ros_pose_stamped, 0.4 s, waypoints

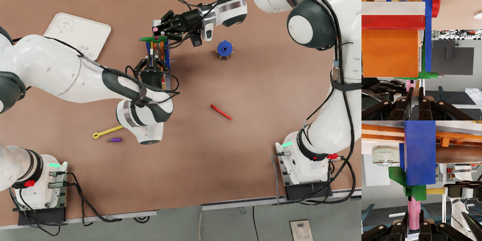R 447 17 261, -23 97 -1, -97 -23 0, 18. L 371 41 227, 100 -5 -6, 5 100 0, 12. Camera -210 -24 1088, 33 -2 -94, -9 -100 -1
right_pose: {position: {x: 0.4467, y: 0.0172, z: 0.2609}, orientation: {x: -0.557, y: 0.439, z: 0.553, w: 0.437}}
right_gripper: {position: 0.0184}
left_pose: {position: {x: 0.3712, y: 0.0415, z: 0.2270}, orientation: {x: 0.020, y: 0.728, z: -0.017, w: 0.686}}
left_gripper: {position: 0.0124}

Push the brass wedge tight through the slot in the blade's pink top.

right_gripper: {position: 0.0000}
left_pose: {position: {x: 0.3812, y: 0.0306, z: 0.2239}, orientation: {x: 0.024, y: 0.724, z: -0.023, w: 0.689}}
left_gripper: {position: 0.0004}
